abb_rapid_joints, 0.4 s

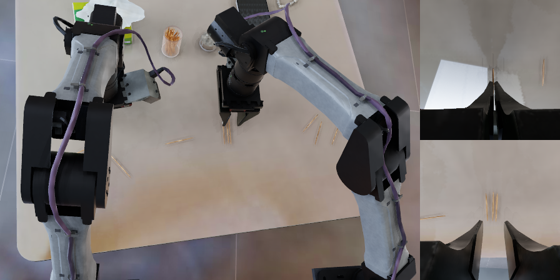R joints 34 136 120 -73 0 35, 351 -19 41, 1 1 -100, -1 -100 -1, 27. L joints -5 117 85 -58 0 73, 370 279 25, -1 1 -100, -98 -20 0, 1. Camera 0 203 859, 34 -19 -92, -7 -98 18
T_ROB_R: MoveAbsJ [34.0,136.1,119.8,-72.8,0.2,34.5], vmax, fine, tool0;
T_ROB_R: g_MoveTo 27.4;
T_ROB_L: MoveAbsJ [-5.3,117.0,84.9,-58.1,-0.2,72.8], vmax, fine, tool0;
T_ROB_L: g_MoveTo 1.3;

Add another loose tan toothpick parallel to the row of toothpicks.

T_ROB_R: MoveAbsJ [28.9,127.7,110.6,-73.5,0.1,35.9], vmax, fine, tool0;
T_ROB_R: g_MoveTo 28.0;
T_ROB_L: MoveAbsJ [-12.0,117.5,95.1,-68.2,-0.1,47.7], vmax, fine, tool0;
T_ROB_L: g_MoveTo 0.0;
